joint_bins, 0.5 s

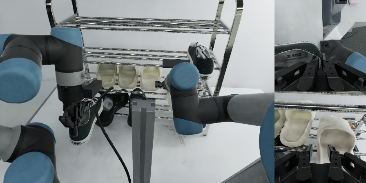R joints -164 -105 143 -178 -100 7, 409 -90 276, 78 4 -62, 5 -100 1, 34. L joints -241 -138 130 -74 -102 31, 136 219 269, -26 2 -97, -97 1 26, 6. Camera -244 -20 693, 82 9 -57, 10 -99 0

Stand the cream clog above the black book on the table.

107 127 104 183 163 102 102 128 128 128 128 128 128 0
